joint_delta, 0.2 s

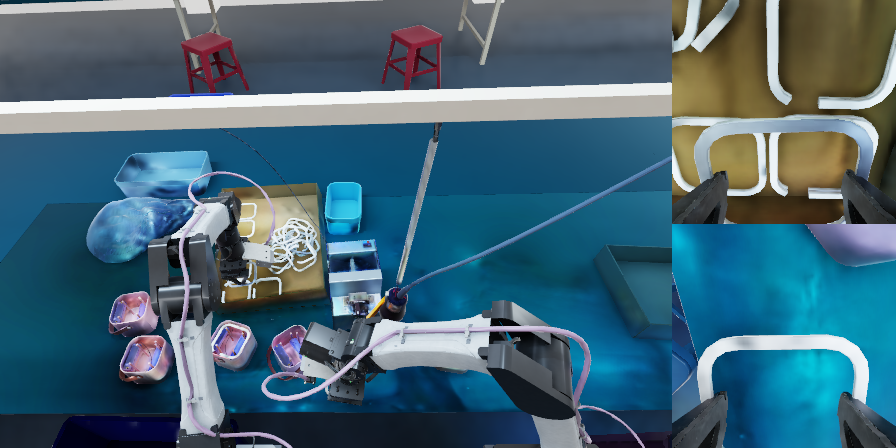R joints 70 117 80 -43 6 -13, 158 75 54, 15 14 -98, 98 -13 14, 58. L joints 5 130 105 -64 0 88, 439 351 62, 1 1 -100, -99 -12 -1, 58. Camera -124 65 854, 68 3 -73, 0 -100 -3

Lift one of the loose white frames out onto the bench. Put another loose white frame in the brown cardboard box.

R471574545504449464501 L504527478536503520501
